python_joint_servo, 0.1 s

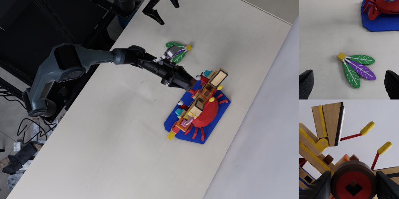R joints 60 131 -87 64 -65 -89, 450 65 231, 100 4 8, -3 -69 72, 51. L joints -6 38 -26 -4 31 5, 232 279 203, 77 -7 -64, -10 -99 -2, 91. Camera 453 -195 964, -12 18 -98, 84 55 0
right.servo_j([1.047, 2.293, -1.520, 1.111, -1.143, -1.550])
right.gripper.move(0.051)
left.servo_j([-0.105, 0.663, -0.449, -0.078, 0.534, 0.086])
left.gripper.move(0.091)

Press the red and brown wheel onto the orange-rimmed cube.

right.servo_j([1.041, 2.307, -1.526, 1.094, -1.125, -1.554])
right.gripper.move(0.010)
left.gripper.move(0.092)
